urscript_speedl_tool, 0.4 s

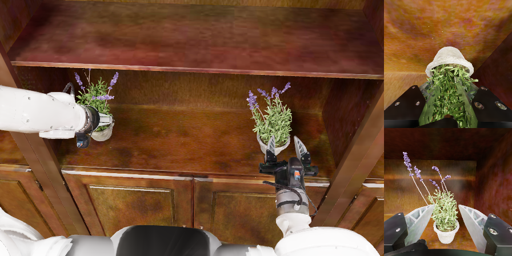R 252 729 605, 6 -12 99, 100 0 -6, 58. L -296 794 752, 4 75 66, -100 1 6, 25. Camera 885, 0 74 67, 100 0 0

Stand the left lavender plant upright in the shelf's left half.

speedl(in_tool([0.000, 0.000, 0.000, 0.00, 0.00, 0.00]), a=5) # right
rq_move(84) # right
speedl(in_tool([0.014, 0.000, 0.016, 0.00, 0.00, 0.00]), a=5) # left
rq_move(255) # left
